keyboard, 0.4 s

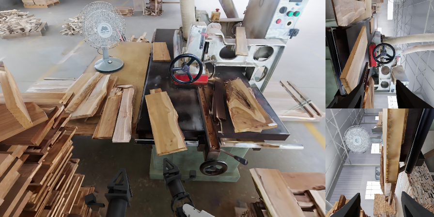R 16 673 370, -34 -2 94, -1 100 2, 52. L -140 566 268, 1 1 100, 0 -100 1, 41. Base. Head -16 42. Camera 725, 0 67 74, 100 0 0

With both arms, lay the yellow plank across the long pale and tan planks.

B -12 -6 -2.3
